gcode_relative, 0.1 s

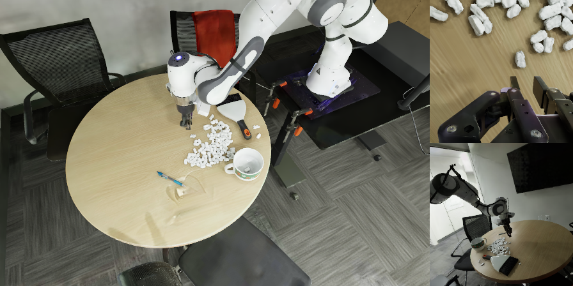R 693 -36 82, -1 0 -100, 58 82 -1, 24. Camera 864 583 897, -24 -50 -83, -90 43 0

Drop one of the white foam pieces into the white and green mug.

G91 G1 X-0.1 Y0.2 Z-2.0 A0.1 B-0.1 C0.7 S23.9
